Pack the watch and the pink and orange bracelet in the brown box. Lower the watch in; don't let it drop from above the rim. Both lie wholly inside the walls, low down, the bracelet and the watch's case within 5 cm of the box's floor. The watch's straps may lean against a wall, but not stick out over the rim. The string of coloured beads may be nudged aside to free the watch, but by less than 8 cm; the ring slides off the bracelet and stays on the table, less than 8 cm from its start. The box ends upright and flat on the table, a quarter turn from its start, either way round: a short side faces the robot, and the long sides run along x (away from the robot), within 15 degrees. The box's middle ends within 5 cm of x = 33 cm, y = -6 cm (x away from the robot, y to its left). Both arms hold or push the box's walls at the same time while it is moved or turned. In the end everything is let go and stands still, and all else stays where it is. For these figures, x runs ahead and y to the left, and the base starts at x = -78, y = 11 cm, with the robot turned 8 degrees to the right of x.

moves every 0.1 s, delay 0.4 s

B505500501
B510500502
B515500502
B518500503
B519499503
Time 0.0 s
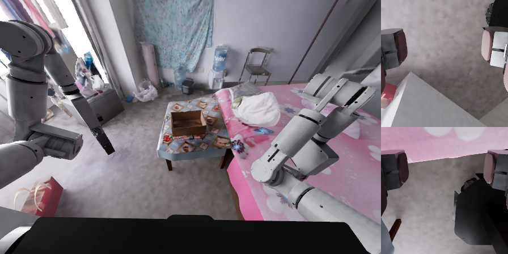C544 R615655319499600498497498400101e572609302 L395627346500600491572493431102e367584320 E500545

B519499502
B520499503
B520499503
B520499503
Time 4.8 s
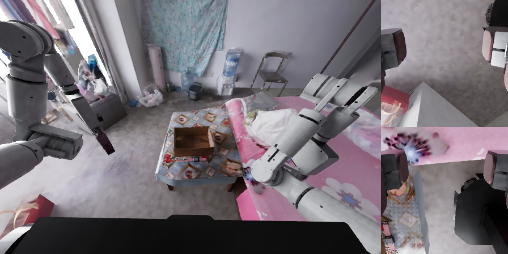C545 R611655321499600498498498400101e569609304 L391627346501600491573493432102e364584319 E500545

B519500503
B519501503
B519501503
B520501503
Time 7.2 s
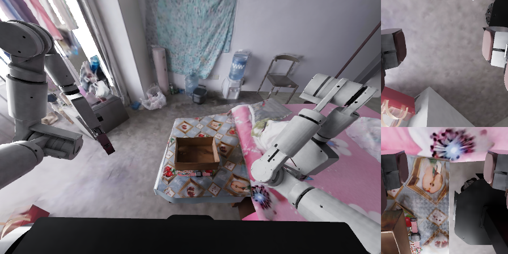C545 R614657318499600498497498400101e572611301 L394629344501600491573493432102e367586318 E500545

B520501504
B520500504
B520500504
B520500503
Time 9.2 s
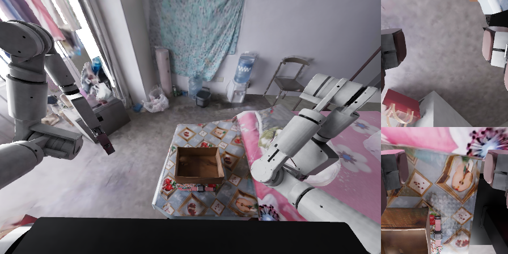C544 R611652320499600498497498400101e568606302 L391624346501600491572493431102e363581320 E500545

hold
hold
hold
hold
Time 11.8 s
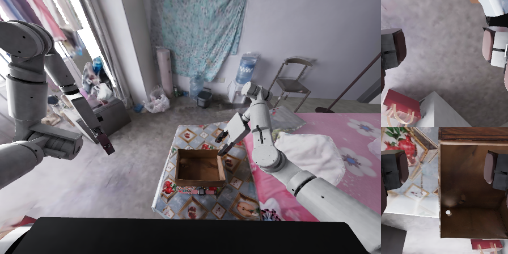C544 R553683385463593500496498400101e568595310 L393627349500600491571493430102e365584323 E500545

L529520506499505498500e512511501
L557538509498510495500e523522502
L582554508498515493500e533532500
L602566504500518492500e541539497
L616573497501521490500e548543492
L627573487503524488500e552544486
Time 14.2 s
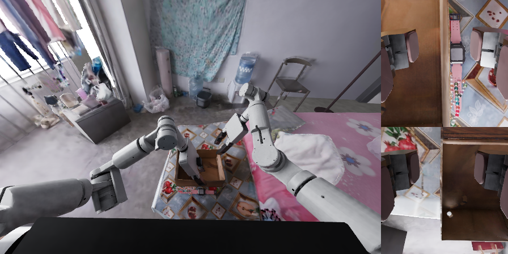C544 R550686387463593500497498400079e568595310 L519685333539592492494494400077e413621307 E500545

R494512500499500500475 L505512500500500500476
R496512499 L505513499500500500506
R495512499 L504513499500500500507
R496510499 L504510498
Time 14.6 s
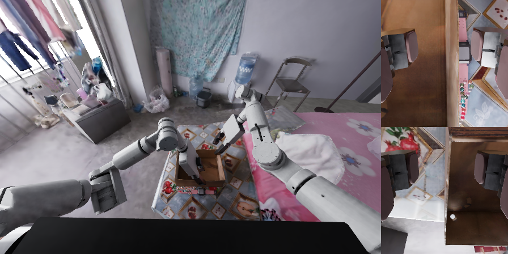C544 R548690389464593500497498400067e568593311 L520689336539592493494495400063e412622306 E500545

R496511499500500500484 L504510498499500501486
R495512500500500500485 L505512499499500500485
R496510499 L504510499e506506493
R498506499500500500493 L502506499500501500495e506505493
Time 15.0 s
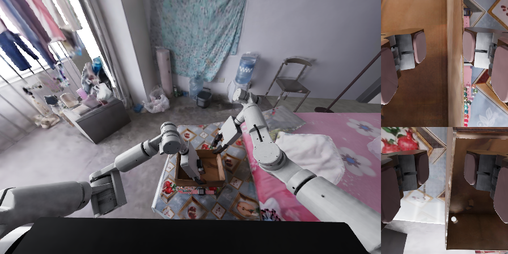C544 R546694389464593500496498400053e568593311 L521694336539592494495495400057e413624305 E500545

R499504500500500500494 L503504498
R499503500500500500495 L501502500
R499501499500500500494 L500501500
R500501500500500500494 L501501499500500500495
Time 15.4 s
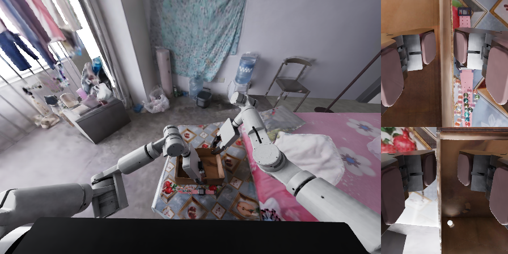C544 R544698389464593500496498400033e568594311 L523699335539592493494495400027e415625303 E500545

L501501499500500500493
R500500501
Re498496501
R502501505500502500500 L502500506501502500500
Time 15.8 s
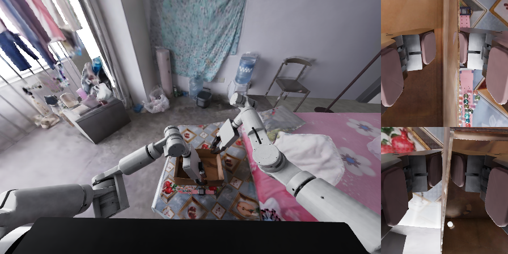C544 R544699389464593500496498400020e568595310 L523700335539592492493495400025e415626302 E500545

R503500509500504499500 L504500511502504501500
R508500510500505497500 L503500513502504501500
R510500510500506497500 L502500513502505500500
R511500509500506497500 L501499513502505500500
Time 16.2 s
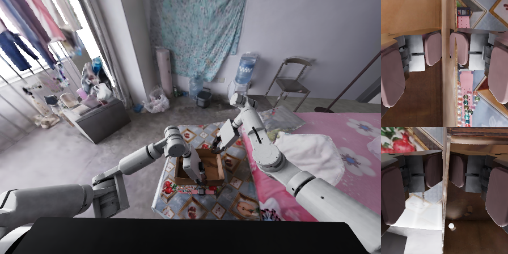C544 R544700390464593500495498400018e568594310 L523700334539592492492495400018e416625302 E500545

R509500506500505498500 L500499510501504501500
R510500504500505498500 L499500510501504501500
R512501501500506497500 L497499511502505500500
R514500502500507497500 L496499511502506500500
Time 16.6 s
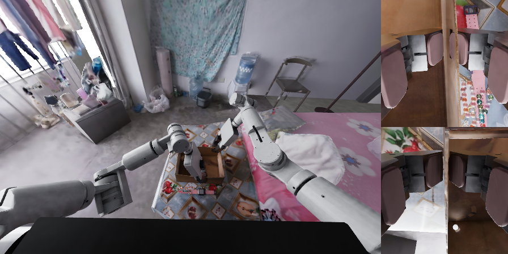C544 R547700393467594502487498401018e569593311 L524701339537592492486497401018e418621305 E500545

R513501501499507498500 L495500512502506501500
R511501501499505498500 L496500510502504501500
R511500499499506497500 L496499510502506500500
R513500497499509497500 L494500512503508500500
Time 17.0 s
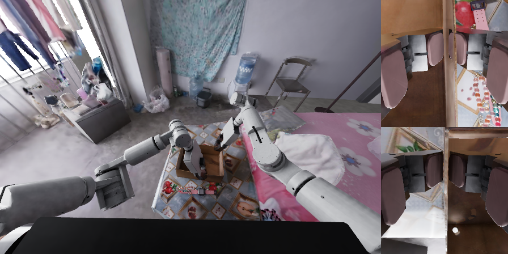C544 R552700395471595505478499402018e568594311 L524700343536593491478499402018e419618308 E500545

R513501497499509497500 L493499513503508501500
R509501498499506498500 L496500508502506501500
R508501497498507498500e502506498 L495500510503506501500
R510501495497509497500e502507498 L494499512503508501500
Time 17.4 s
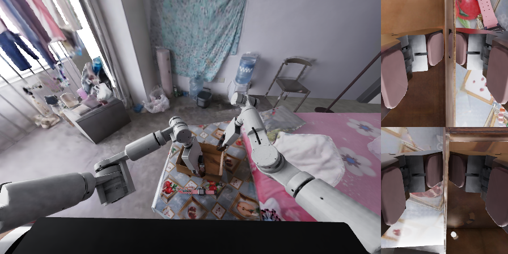C544 R557700395475597506468498405018e567595310 L522701348535593491469502405018e419614311 E500545

R513501495497510496500 L494499513503509501500
R510501495498510497500 L494499513504510501500
R508501494498510497500 L494499513504509501500
R508501494497510497500 L494500513504509501500
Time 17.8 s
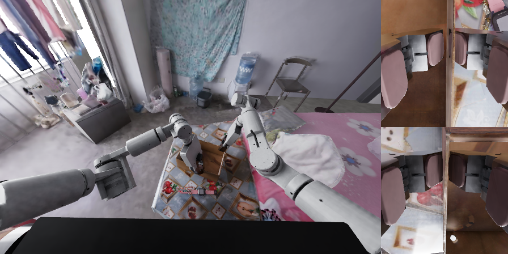C544 R561699394479598507456497410018e565597308 L519701352532594491458506409018e420610314 E500545

R507500494497510497500 L494500512504510501500
R506500494497510497500 L494499512505510501500
R505501494497510498500e502506499 L495499513505509501500
R504500493498510498500e502507498 L495500513505509502500
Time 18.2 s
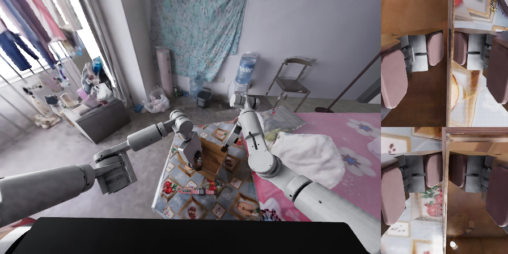C544 R566700392484599506442496419018e564599307 L517701358530595491445510417018e421605317 E500545

R507500493498510497500 L494500513505509502500
R504500493498510497500 L495499512504509501500
R502501495498505498500 L497499508503506500500
R501501495498505499500 L497500508503506501500e504501498
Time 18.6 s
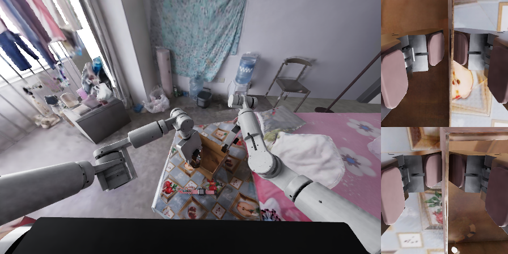C544 R567700389488599504430494429018e564599307 L514701363527596494433514427018e422602318 E500545

R502500494498509498500 L496500511504508501500e506499498
R502500493498510498500 L496499512505509501500
R501500496499505499500e502505499 L497500508503506501500
R500500495499505499500e503505500 L497500507503505501500
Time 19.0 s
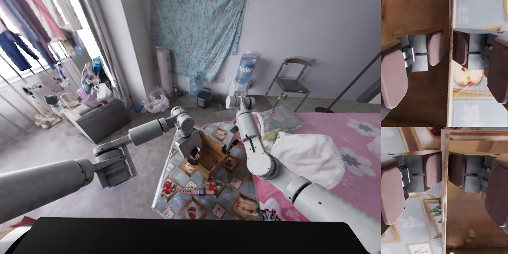C544 R569700386492600502422495438018e563600306 L512700368525597497425518437018e422599320 E500545

R502500493498509498500 L496500512505508501500
R500500492497509499500 L496500513505509501500
R500500495498505499500 L497500508503506501500
R499501495499506499500 L497500508503506501500
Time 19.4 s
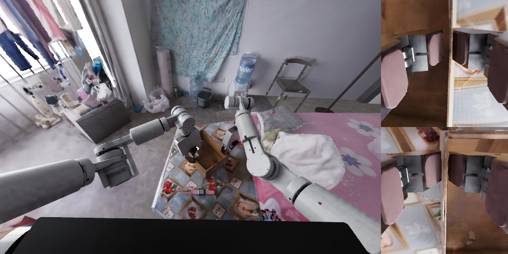C544 R568700384494600500415494448018e563601305 L511701372524597499418520446018e423599320 E500545

R498500493498509499500 L496500512504508501500e504501498
R497500491497509500500 L496500513505509501500e505501498
R499500495498505500500 L499499507503505501500
R498500495498506500500 L498500507502505501500
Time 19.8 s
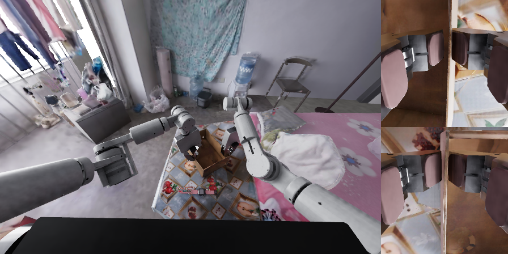C544 R568700381495600497409495458018e563601305 L510701376523597503412522457018e423598320 E500545

R496500493498509500500 L498500511504509501500
R494500491497509500500 L496500514505510502500
R497500495498506500500 L498500508503505501500
R497500495499506500500e501503499 L499499508503505501500
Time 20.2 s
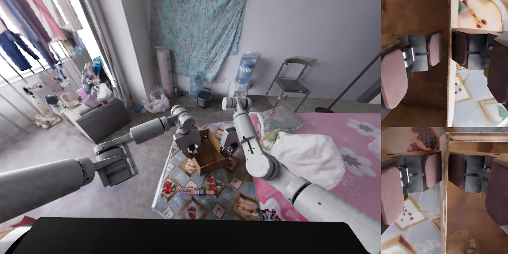C544 R567700378495600494405493469018e562601305 L508701381522597506408522469018e424598320 E500545

R494500492498509500500e500503499 L497500511504509502500e505501498
R494500492497509499500 L497500512504510502500e504502498
R492500491497509500500 L499500511504509501500
R491500491497510500500 L498500512504509501500
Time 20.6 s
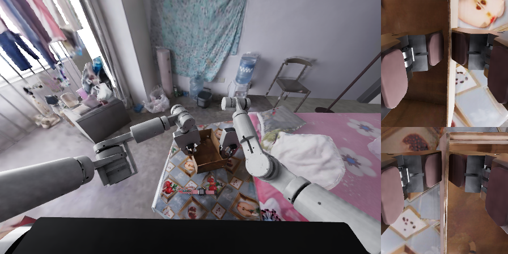C544 R565700375494599492402492481018e562600305 L506701385520598509404522481018e424596321 E500545

R493501493498508500500 L498500508503507501500
R495500496499505500500 L499500505503505501500
R498499498499502500533 L500499503502503500534
R500498500500500500533 L500497501500500500534
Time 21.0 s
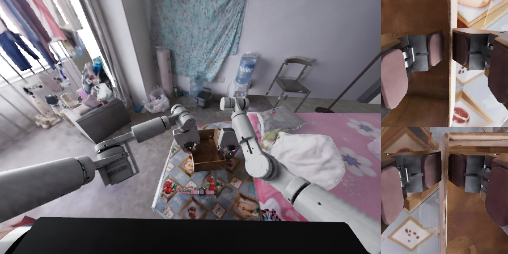C544 R562700371493599488400492496018e561601305 L505701391520597512402520497018e425596320 E500545

R501494501500500500533 L499494499500500500533e502502498
R502490502500500500524 L498491498500500500528e499505498
R504475503500500500533 L497475494500500500533
R506461503500500500526 L493462490500500500529
